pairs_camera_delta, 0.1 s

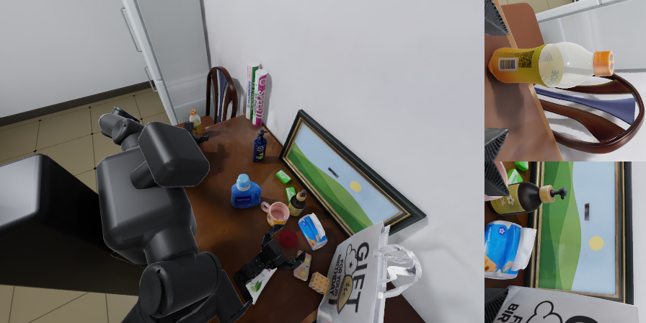R 210 292 730, 78 -28 56, 58 66 -48, 108. L -277 -183 1206, 3 -49 87, 100 2 -2, 108. Camera 949, 0 -60 -80

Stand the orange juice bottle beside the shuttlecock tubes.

R: grip=+1 | L: position x=-10 y=-1 z=-1 rotation rx=+0.0 ry=-0.6 rz=-0.9
